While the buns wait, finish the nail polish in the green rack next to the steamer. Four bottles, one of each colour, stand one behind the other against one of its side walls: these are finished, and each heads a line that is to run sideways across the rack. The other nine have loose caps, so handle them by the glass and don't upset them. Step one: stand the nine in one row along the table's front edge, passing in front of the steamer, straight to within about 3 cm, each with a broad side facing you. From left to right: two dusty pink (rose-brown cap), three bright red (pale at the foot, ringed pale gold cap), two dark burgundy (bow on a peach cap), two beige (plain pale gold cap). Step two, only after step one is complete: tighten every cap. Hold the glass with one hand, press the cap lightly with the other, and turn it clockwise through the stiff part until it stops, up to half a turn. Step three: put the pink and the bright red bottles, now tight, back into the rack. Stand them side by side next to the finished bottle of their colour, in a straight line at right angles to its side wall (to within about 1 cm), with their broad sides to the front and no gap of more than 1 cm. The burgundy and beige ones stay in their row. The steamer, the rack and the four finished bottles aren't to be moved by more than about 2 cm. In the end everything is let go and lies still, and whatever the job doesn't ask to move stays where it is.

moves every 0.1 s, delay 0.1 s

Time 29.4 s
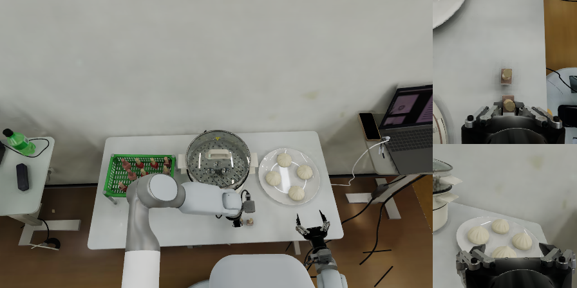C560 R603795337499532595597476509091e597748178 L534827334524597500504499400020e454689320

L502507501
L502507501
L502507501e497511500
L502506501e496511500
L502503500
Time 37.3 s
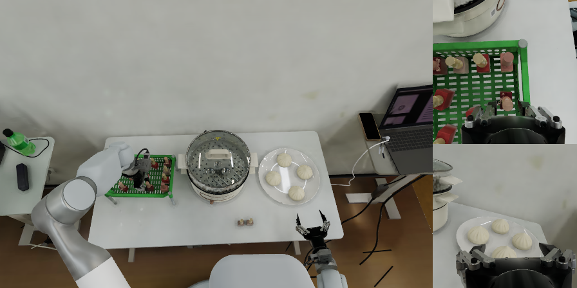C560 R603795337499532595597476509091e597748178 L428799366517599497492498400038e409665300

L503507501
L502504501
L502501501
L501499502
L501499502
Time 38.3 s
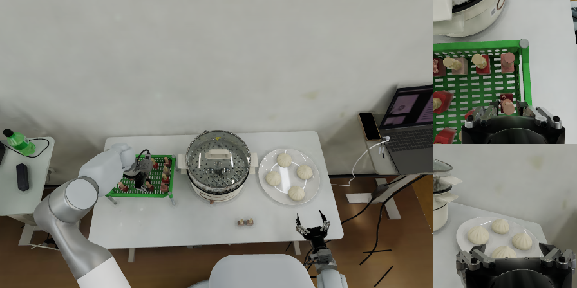C560 R603795337499532595597476509091e597748178 L429801366517599497492499400027e410666301

L500500500500500500495
L500500500500500500495
hold
L500486500500500500506
L500471500
L499454502
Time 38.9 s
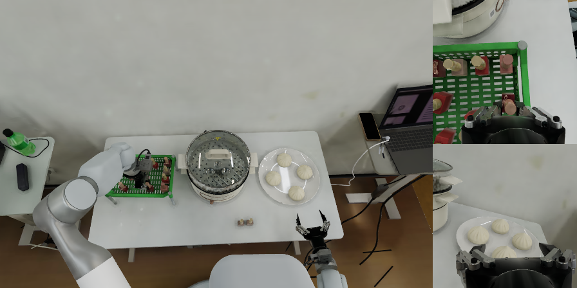C560 R603795337499532595597476509091e597748178 L429798366517599497491498400022e410664300

L499448501
L510451498
L520456494
L530474489500499500500
L535489488
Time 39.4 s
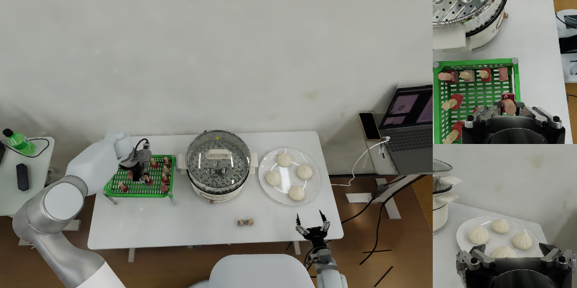C560 R603795337499532595597476509091e597748178 L434777365516599497493499400022e409651293

L534499485e501495497
L534500486500499499500e501496498
L535500487
L534500486
L534503487500500500500
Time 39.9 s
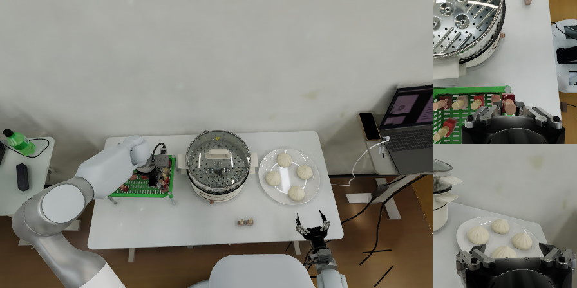C560 R603795337499532595597476509091e597748178 L451776359517599498495499400022e411648292

L534507486
L533508486500499500500
L531513485
L531516486
L530517485499499500500
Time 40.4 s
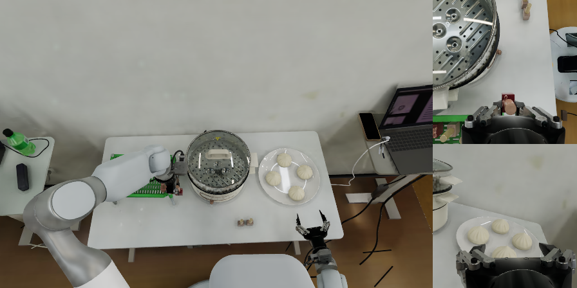C560 R603795337499532595597476509091e597748178 L467780354517599500497500400022e416648296

L529518486
L529520487
L528521487499499500500
L528520487
L528521486
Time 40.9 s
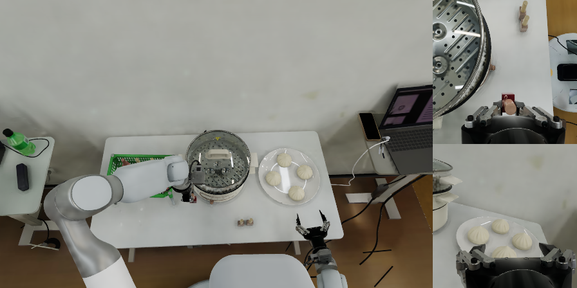C560 R603795337499532595597476509091e597748178 L481789349517599500499500400022e423653302

L527520487499499499500
L527520486
L528521487e525510514
L529520486499499500500e527510513
L526520489
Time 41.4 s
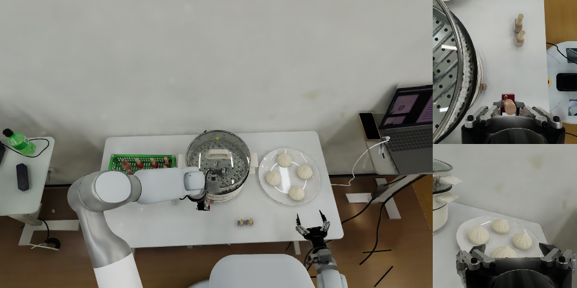C560 R603795337499532595597476509091e597748178 L496799343518598500501499400022e431659309

L526521489
L527520488500499500500
L527520488
L528520488
L528520489499499500500
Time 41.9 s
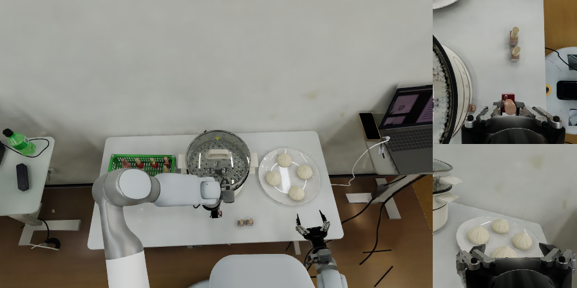C560 R603795337499532595597476509091e597748178 L511810337517599500502500400022e442669315

L526522490
L525523491500498500500
L522522490
L514514493
L506514497
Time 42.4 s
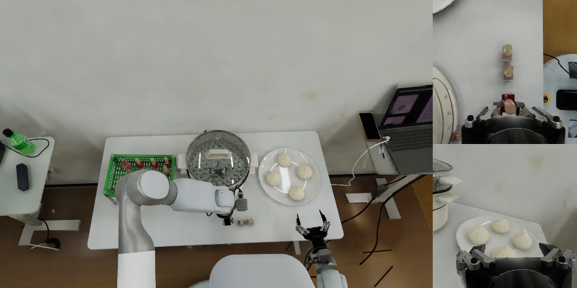C560 R603795337499532595597476509091e597748178 L521819333517598500504500400022e450678319

L503516500
L502517498
L501514499
L501511500
L501509500e497513501
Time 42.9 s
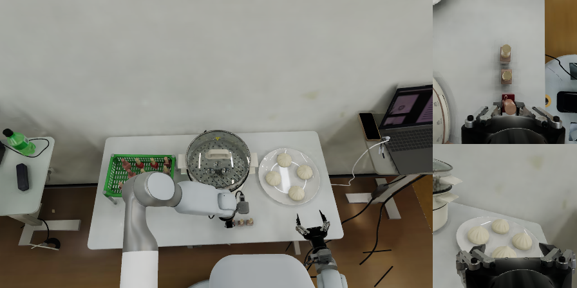C560 R603795337499532595597476509091e597748178 L523826333517599500504499400022e453684320

L501508501e496513501
L501508500
L501507500
L501506500
L500504500
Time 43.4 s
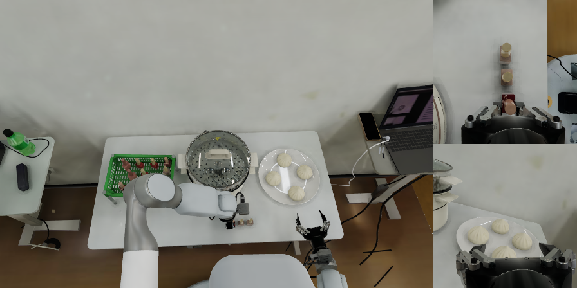C560 R603795337499532595597476509091e597748178 L524830333517599500504499400022e452688320

L499502500
hold
hold
L500500500500500500517
L500501500500500500517
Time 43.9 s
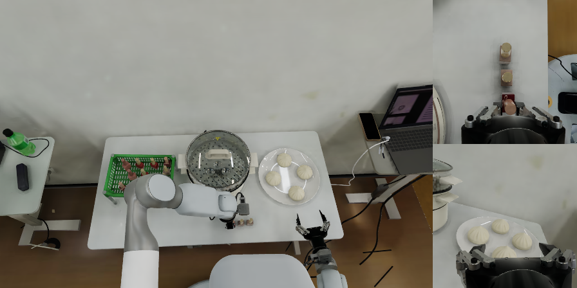C560 R603795337499532595597476509091e597748178 L524831333517599500504499400023e453689320

L499501500500500500513
L499500500
hold
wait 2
L489484500
L479468500
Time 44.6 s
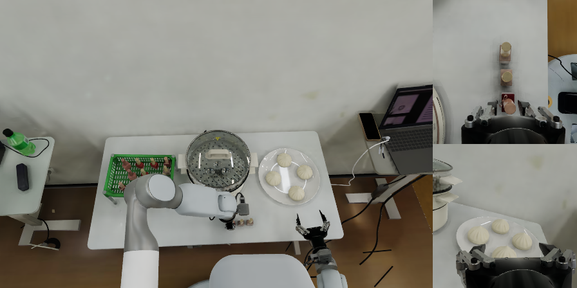C560 R603795337499532595597476509091e597748178 L523830332517598500504499400038e451687320

L471459504
L468459503500501500500
L462464508500503501500
L460467511500505501500
L458470515500505501500
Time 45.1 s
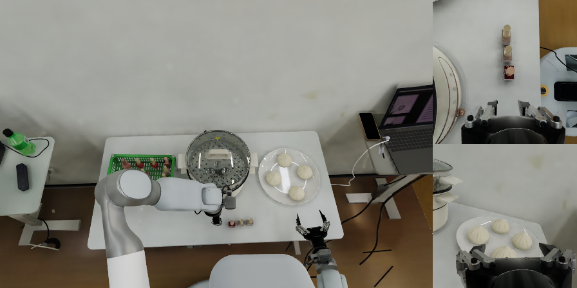C560 R603795337499532595597476509091e597748178 L507812334517599499501499400038e438671315

L457471516501504501500e482465483
L457472517501504502500e484467482
L456472517501505502500
L457472518501504501500
L456472517500504501500
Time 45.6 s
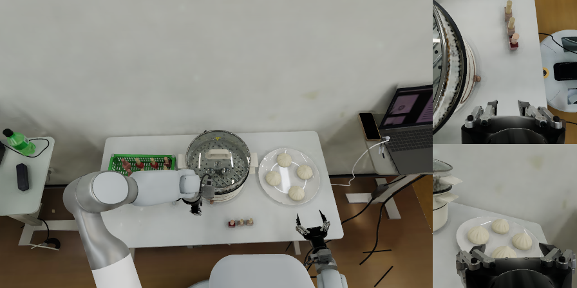C560 R603795337499532595597476509091e597748178 L486798341515599498492499400038e428656307

L462476516500504501500
L466479516501502501500
L471482513501502501500
L469485513501503501500
L467487513501503501500
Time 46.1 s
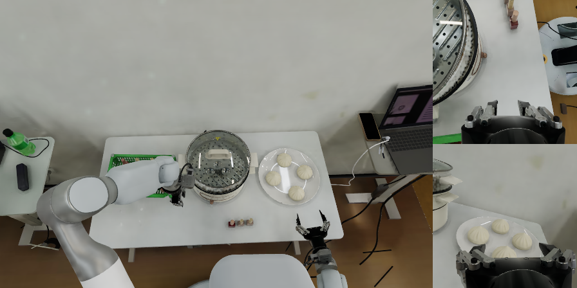C560 R603795337499532595597476509091e597748178 L469788347514599497485499401038e421648299

L467488512501502501500
L467490512500502501500
L466492513500503501500
L466494513e485504493
L466495512501502501500e484505493
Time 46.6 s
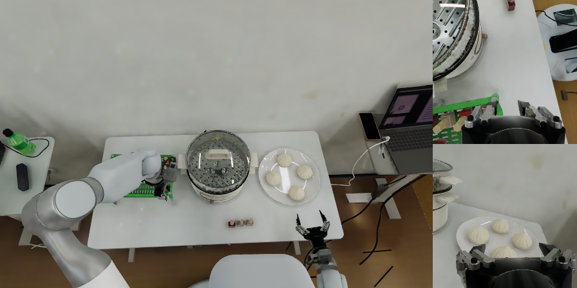C560 R603795337499532595597476509091e597748178 L452783352512599496479499402038e415647294

L466497512501503501500
L467498511500503501500
L465498511500502501500
L464498511500503501500
L465499510
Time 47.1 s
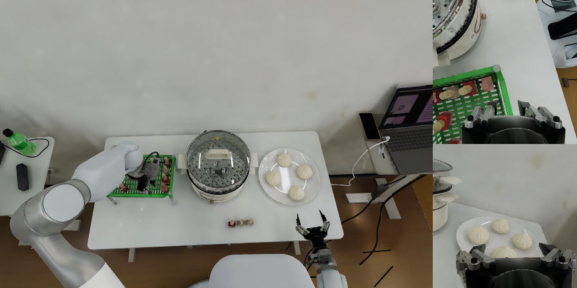C560 R603795337499532595597476509091e597748178 L435782357511599497473499404038e410649292

L465499511500502501500
L463499511500503501500
L465498511500503501500
L465499511500502501500
L465499511500502501500
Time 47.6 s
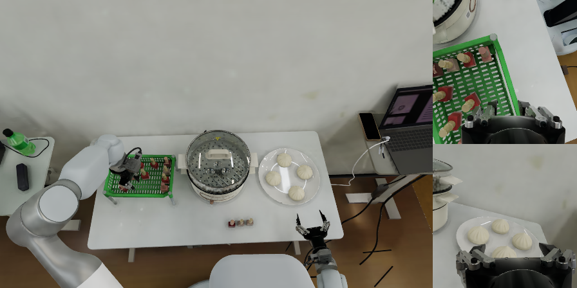C560 R603795337499532595597476509091e597748178 L419781362509599496468499405038e406652291

L466499510500502501500
L478499506e493508499
L483499505500501501500e494507499
L485499505
L484499506
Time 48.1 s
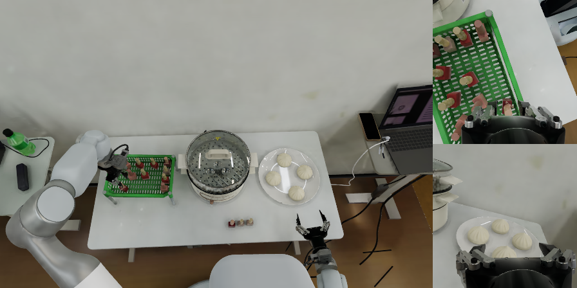C560 R603795337499532595597476509091e597748178 L406780365508600495464499407038e403656291

L486500504500501500500
L489500503
L491500503
L492500503
L493500502
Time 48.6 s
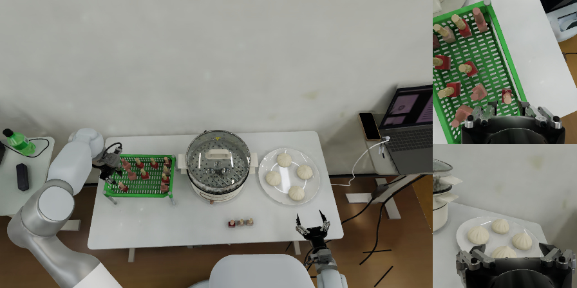C560 R603795337499532595597476509091e597748178 L400780367508600496463499407038e402659292

L493500502500501500500
L494500502
L496500501
hold
hold
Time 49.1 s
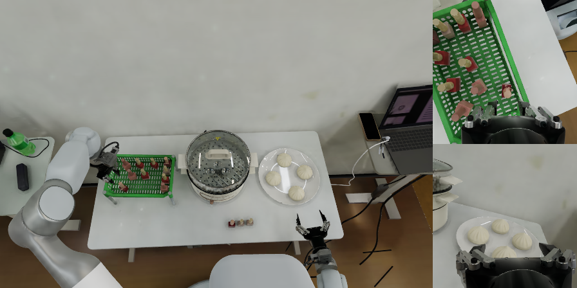C560 R603795337499532595597476509091e597748178 L398780367508600496463499407038e402660292

hold
L502514498
L504528497500502501500
L504534495
L504529496500502500500
L502523497
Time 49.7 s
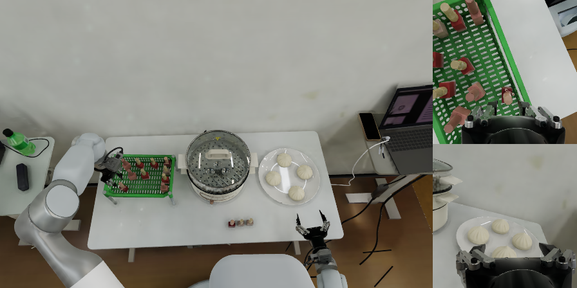C560 R603795337499532595597476509091e597748178 L399790367507600496460499408038e403663294

L502513498
L501511499
L501511501
L501511500e497510501
L501509500e497509500
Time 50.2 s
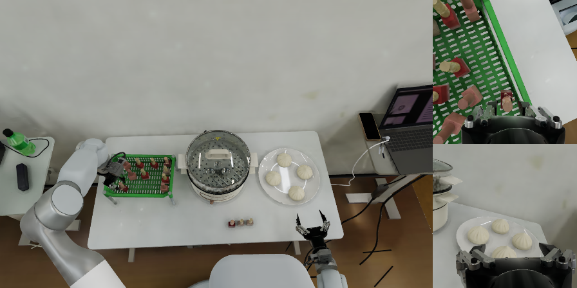C560 R603795337499532595597476509091e597748178 L400797366507600496460499409038e403667296

L501508500
L501507501
L500507501
L501507501
L500505501
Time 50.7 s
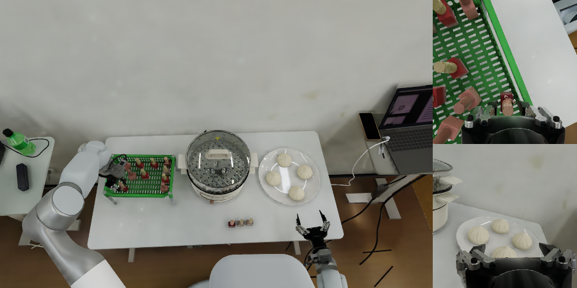C560 R603795337499532595597476509091e597748178 L400801366508600496460499408038e402670297

L501502501
hold
hold
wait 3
L500499501500501500479
L500499501500501500479
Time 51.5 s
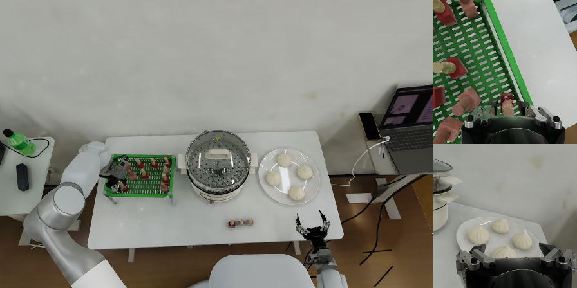C560 R603795337499532595597476509091e597748178 L400801366507600496460499408035e402671297

L500499501500500500485
L500500500500500500495
L500500500500500500495
L500500500500500500495
L500485500500500500505
L500471500
L500455502
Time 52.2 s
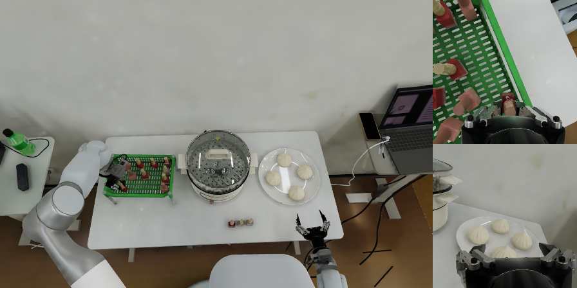C560 R603795337499532595597476509091e597748178 L400798366507600495459499409022e402668296

L500450501
L509451499500498500500
L519456495500497500500
L529474491501497500500e497480486
L534489489501497500500e499487490
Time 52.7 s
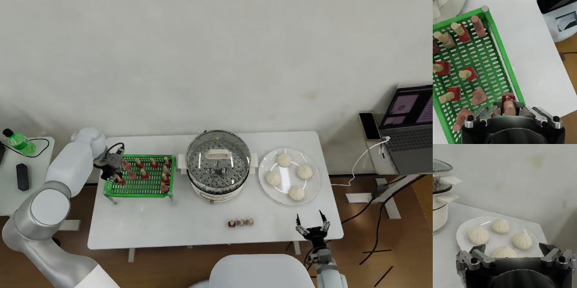C560 R603795337499532595597476509091e597748178 L405776365507600496463499407022e401656289

L535498487499498499500
L536499488500498499500
L536500489500497499500
L535500488500498499500
L535500489500498500500
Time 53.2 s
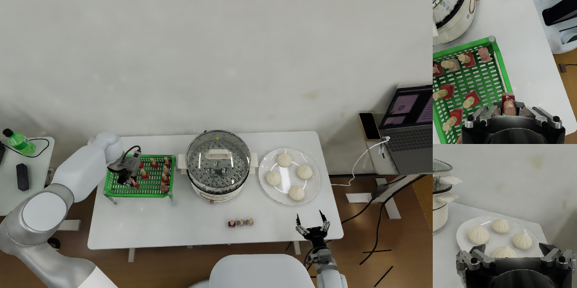C560 R603795337499532595597476509091e597748178 L421775360508600496468499405022e402651287

L537500488500497500500
L535500488500497500500
L534500488500498500500
L535500488500498499500
L535500488500498499500
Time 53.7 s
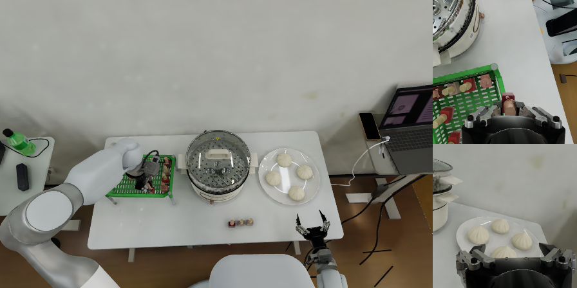C560 R603795337499532595597476509091e597748178 L438775355508600497474499403022e406648288

L534502488500497500500
L536503488500497500500
L534503488500498500500
L532508488499498500500
L533512488499497500500e507508512
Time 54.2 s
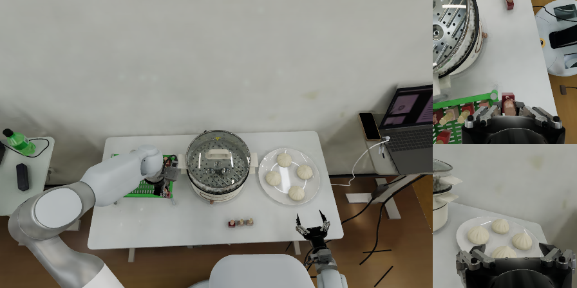C560 R603795337499532595597476509091e597748178 L455776350508600498480500402022e411646291

L531514488499497500500e507509512
L531517487499498499500
L530521488500498499500
L527522488500497500500
L527522488499497500500
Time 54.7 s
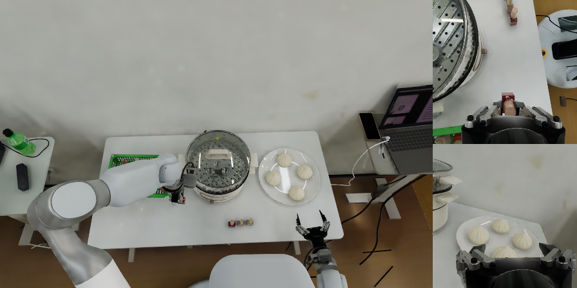C560 R603795337499532595597476509091e597748178 L470784346508600499486500401022e416650297

L528523489499497500500e524507517
L526523489e527505516
L523522489500498501500
L524524489499496500500
L527523488499497499500
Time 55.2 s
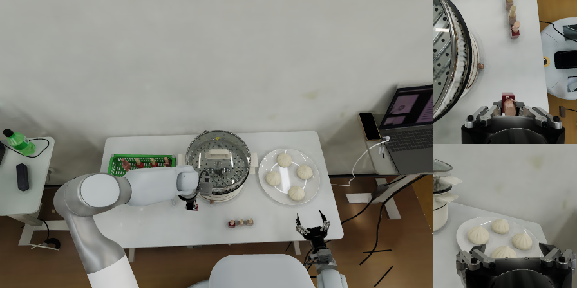C560 R603795337499532595597476509091e597748178 L483795342508600499492500400022e426655305

L526523490500497500500e528510514
L527523490500497500500e532509514
L524522491500498501500
L523523491499497500500
L527523490499497500500
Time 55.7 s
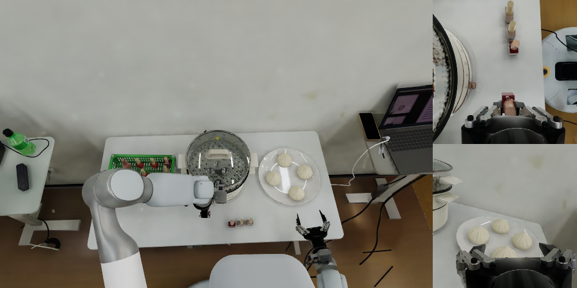C560 R603795337499532595597476509091e597748178 L496806337508600499498500400022e438663312

L526522491500497500500e523518510
L526524491500497500500e524519509
L522526492500497500500
L519525492499497500500
L513515495
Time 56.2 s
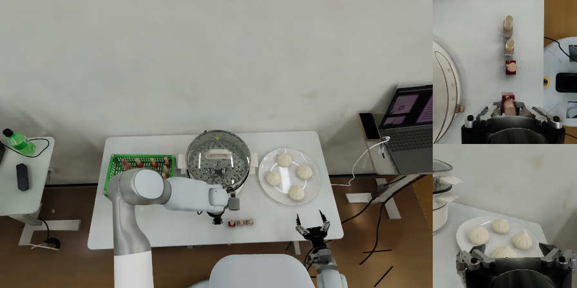C560 R603795337499532595597476509091e597748178 L509818334508600500503499400022e447673317

L507514498
L503516500
L502517498
L501514500
L501511500
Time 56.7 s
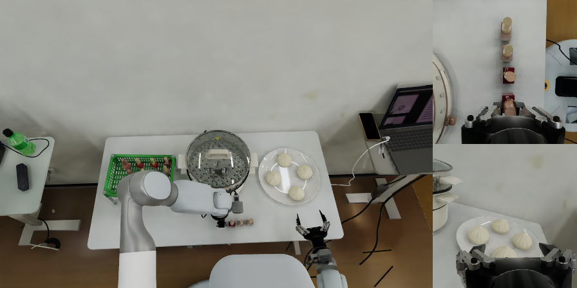C560 R603795337499532595597476509091e597748178 L512825332509600499504499400022e451680319

L500510500
L500509500
L500509500
L501508500
L501507500
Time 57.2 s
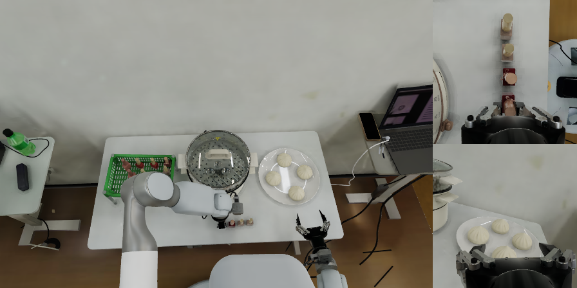C560 R603795337499532595597476509091e597748178 L512829332508600499504499400022e452684320

L500504500
L499502500
hold
hold
L500501500500500500517
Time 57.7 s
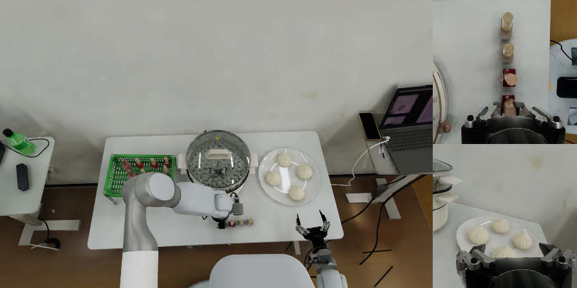C560 R603795337499532595597476509091e597748178 L513831332508600499504499400022e452685320

L500501500500500500517
L500500500500500500513
hold
hold
hold
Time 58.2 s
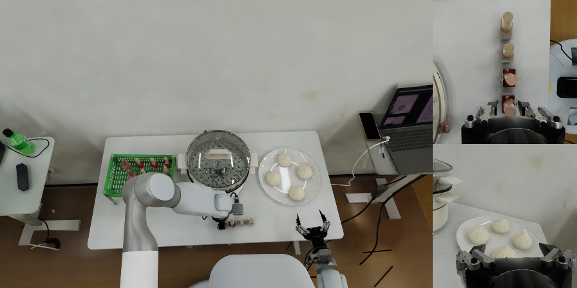C560 R603795337499532595597476509091e597748178 L513831332509600499504499400038e451684319

hold
L489484500
L478467500
L469457506
L467457508
L464461516501498501500
L463464521501497501500
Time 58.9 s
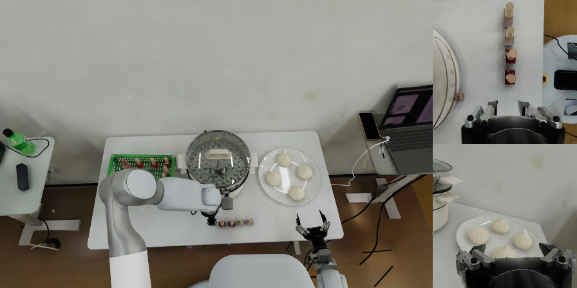C560 R603795337499532595597476509091e597748178 L500815334508600499505499400038e441670315

L463466525500497501500
L463468528500497501500e490467484
L463468531501497501500e493469484
L460468532501497502500
L461468531501496502500
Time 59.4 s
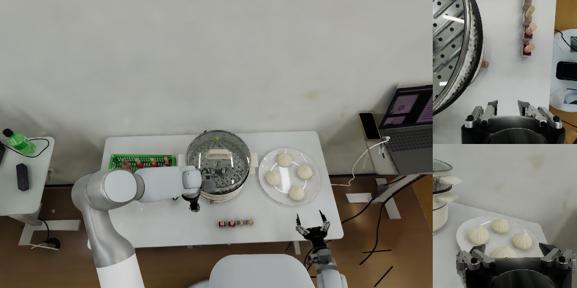C560 R603795337499532595597476509091e597748178 L481799345507600498509498400038e433655308

L462468531501496501500
L466474528501497501500
L468480525502497501500
L472484521
L470487520500498501500e497495496
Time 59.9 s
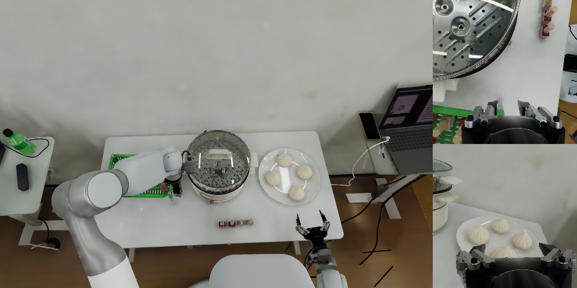C560 R603795337499532595597476509091e597748178 L464787358505600499514499401038e428648302

L469489521e498498498
L468490522501498501500
L468493521501497501500
L467495520500497501500
L467497519
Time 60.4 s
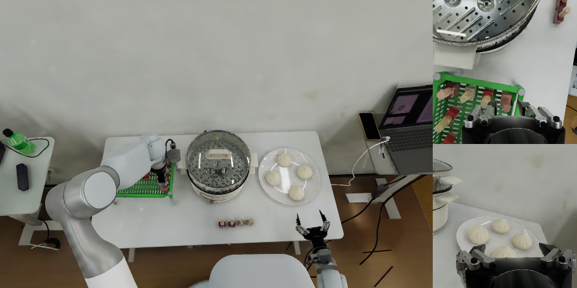C560 R603795337499532595597476509091e597748178 L448782367504600499516499401038e426648301

L466497520501497501500
L467497520501497501500
L470498517
L480499512
L484499509500498500500
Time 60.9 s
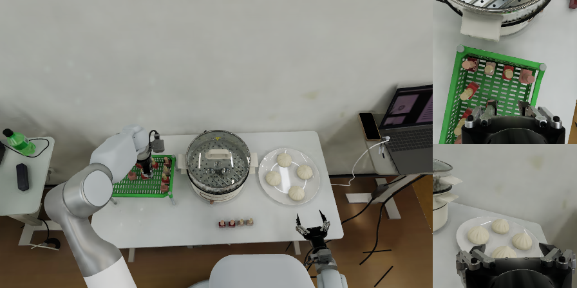C560 R603795337499532595597476509091e597748178 L433781375503600500519500402038e423652302

L485499509
L483499509
L487499507
L490499505
L491500504500499501500
